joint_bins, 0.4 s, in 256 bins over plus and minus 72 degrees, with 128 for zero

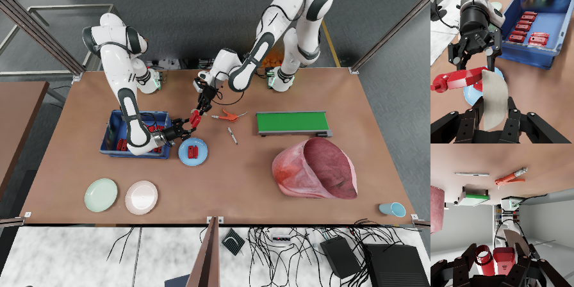R joints 33 34 -22 -107 82 78 37, 448 -122 232, -51 85 -15, -86 -51 -1, 65. L joints -65 14 9 -122 44 174 -28, 371 -81 247, 43 -49 -76, -89 -40 -24, 40. Camera 869 24 1056, -34 -1 -94, 0 100 -2

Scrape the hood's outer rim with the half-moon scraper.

128 128 128 128 128 128 128 72 129 123 127 125 126 127 131 0
